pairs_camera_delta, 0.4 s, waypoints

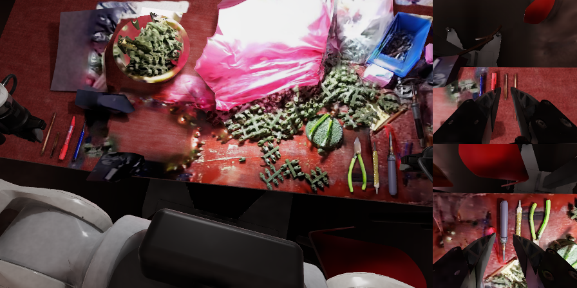R 518 61 731, 0 24 97, -99 -10 3, 32. L -493 -17 744, -4 47 88, -99 -15 4, 18. Camera 810, 0 -25 -97

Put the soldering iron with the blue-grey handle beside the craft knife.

done
